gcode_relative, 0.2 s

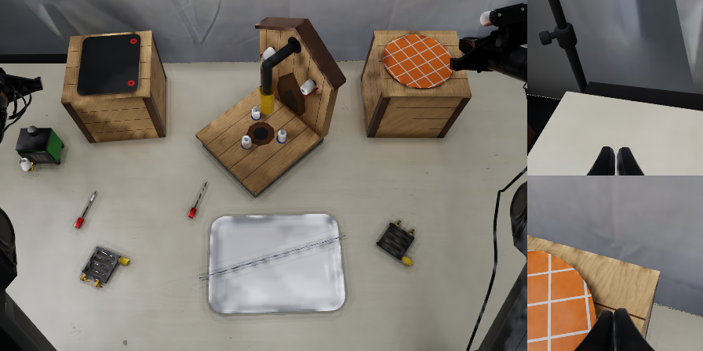R 617 -388 195, 79 30 -53, 35 -94 0, 0. L 561 527 182, 81 36 -47, 29 -93 -20, 0. Camera 4 6 852, 45 0 -89, 0 -100 -1

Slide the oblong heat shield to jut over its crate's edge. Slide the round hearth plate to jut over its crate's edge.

T2 G91 G1 X16.3 Y-23.9 Z3.5 A-2.6 B0.6 C-1.9 S0.0
